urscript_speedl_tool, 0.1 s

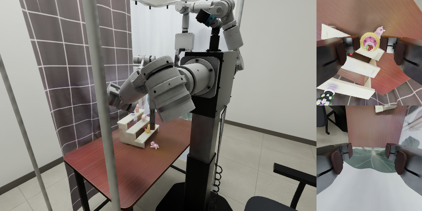R 208 160 1343, -2 100 -3, -80 0 60, 101. L -41 512 973, -2 100 0, -2 0 -100, 55. Camera 651, 0 34 94, 100 0 0

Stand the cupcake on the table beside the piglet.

speedl(in_tool([0.000, 0.000, 0.000, 0.00, 0.00, 0.00]), a=5) # right
rq_move(0) # right
speedl(in_tool([0.085, -0.023, 0.176, -0.01, 0.00, -0.76]), a=5) # left
rq_move(118) # left
